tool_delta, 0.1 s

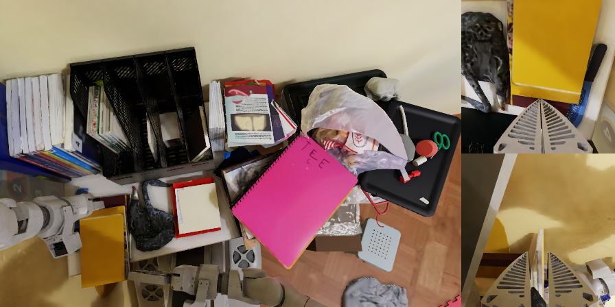R -243 815 -114, -99 10 8, -10 -99 2, 35. L -366 797 82, 8 97 22, -96 13 -26, 0. Camera 832, 3 95 30, 100 -3 0

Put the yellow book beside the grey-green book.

R500500500500500500501 L486497465500500498500
